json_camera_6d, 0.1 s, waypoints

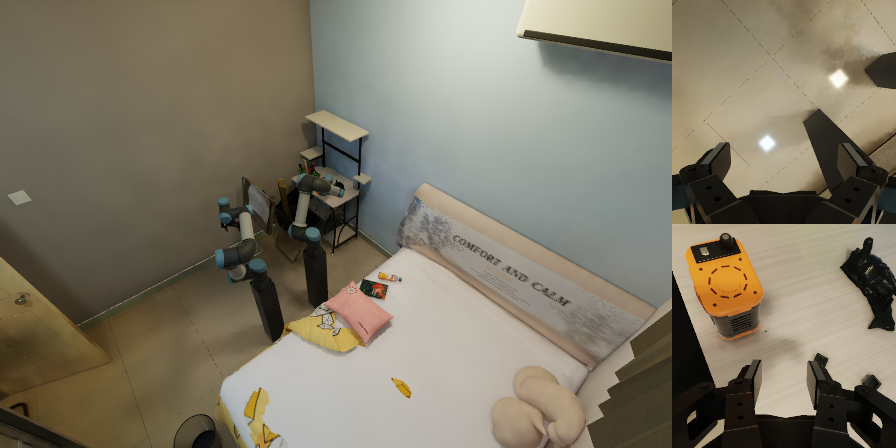R -70 -340 3067, -1 26 97, 95 -30 9, 37. L -777 51 2353, 2 72 69, 100 1 -4, 85. Camera 2666, -1 -74 -67
{"right": {"position": [-0.070, -0.340, 3.067], "rotation": [-0.310, -0.919, 0.243, 0.951, -0.297, 0.092], "gripper": 0.037}, "left": {"position": [-0.777, 0.051, 2.353], "rotation": [0.033, -0.694, 0.719, 0.999, 0.012, -0.035], "gripper": 0.085}}

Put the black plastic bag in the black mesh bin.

{"right": {"position": [-0.001, -0.405, 3.133], "rotation": [-0.502, -0.833, 0.230, 0.859, -0.452, 0.240], "gripper": 0.068}, "left": {"position": [-0.777, 0.051, 2.353], "rotation": [0.033, -0.694, 0.719, 0.999, 0.012, -0.035], "gripper": 0.085}}
